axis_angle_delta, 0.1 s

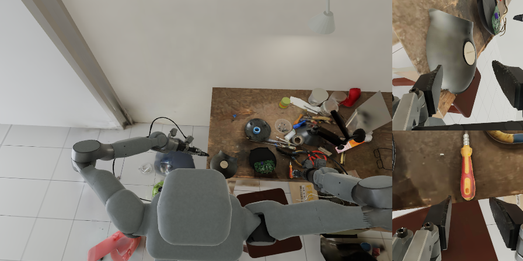R 278 -549 85, 27 -4 -96, -12 -99 1, 42. L 366 -38 88, -12 -87 -49, -29 -44 85, 51. Camera -22 -10 1233, 43 3 -90, 4 -100 -1

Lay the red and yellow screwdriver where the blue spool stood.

right position: 0.3 0.0 -0.5; rotation: -0.14 -0.47 0.87 0.2; gripper: 4.1
left position: 0.0 0.0 0.0; gripper: 5.2
